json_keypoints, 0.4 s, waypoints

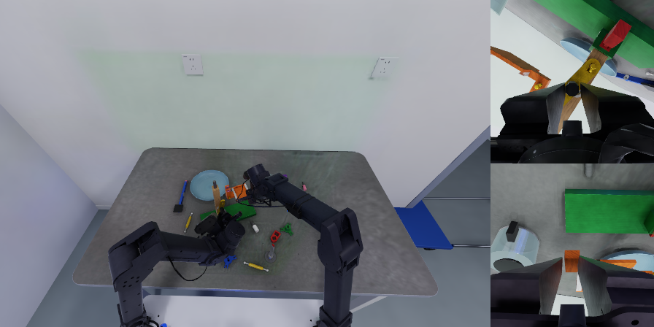R 428 -68 138, 45 19 -87, -38 92 0, 16. L 368 64 110, 94 18 -30, -32 79 -52, 16. Camera -75 -39 849, 70 1 -71, 2 -100 0
{"right": {"points": [374.2, -90.6, 243.0, 434.7, -84.4, 138.0, 421.0, -51.4, 138.1]}, "left": {"points": [255.3, 41.5, 146.0, 361.7, 77.7, 100.4, 373.3, 49.5, 119.2]}}

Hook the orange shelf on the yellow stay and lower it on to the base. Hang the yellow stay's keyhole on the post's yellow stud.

{"right": {"points": [367.8, -80.1, 242.9, 425.8, -66.6, 138.3, 418.2, -48.1, 138.3]}, "left": {"points": [258.3, 31.2, 146.5, 364.9, 67.2, 103.6, 371.9, 50.1, 111.3]}}
